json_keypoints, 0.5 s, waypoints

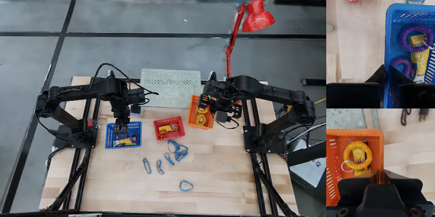R 65 -180 226, 4 18 -98, -20 -96 -18, 3. L 4 211 212, -21 -4 -98, -98 -7 21, 3. Camera -300 40 1019, 43 0 -90, 2 -100 1
{"right": {"points": [60.9, -201.7, 343.5, 67.6, -169.2, 227.6, 63.2, -191.2, 223.4]}, "left": {"points": [28.4, 215.9, 329.2, -7.4, 209.9, 214.3, 14.8, 211.4, 209.6]}}

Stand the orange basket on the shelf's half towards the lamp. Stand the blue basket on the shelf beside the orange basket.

{"right": {"points": [203.1, -157.2, 349.3, 204.7, -124.7, 233.3, 203.7, -144.3, 229.5]}, "left": {"points": [121.0, 197.6, 349.0, 95.3, 172.0, 234.2, 110.1, 184.8, 229.8]}}
